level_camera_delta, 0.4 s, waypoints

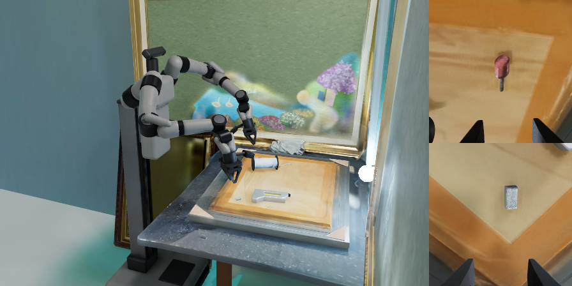R 79 699 1465, 15 99 7, 42 0 -91, 30. L 213 696 1929, 31 95 -6, 17 1 99, 27. Camera 847, 0 34 94, 100 0 0

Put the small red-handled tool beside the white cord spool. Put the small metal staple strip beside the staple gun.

done
